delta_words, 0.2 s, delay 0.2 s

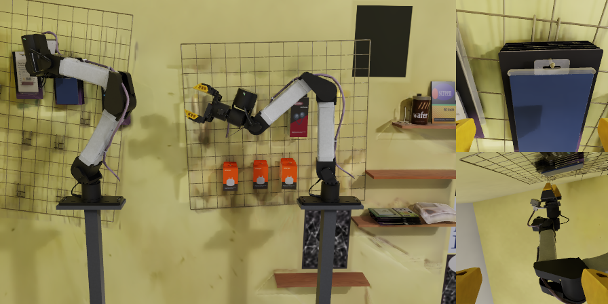R -121 136 1472, -92 -32 22, -36 92 -16, 76. L -622 37 1569, -3 5 100, 100 1 3, 93. Camera 667, 0 21 98, 100 -1 0

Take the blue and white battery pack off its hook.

R left 23 up 21 near 23 tipnear 4 ccw 6 tipleft 7 L left 2 away 3 tipright 1 open 1
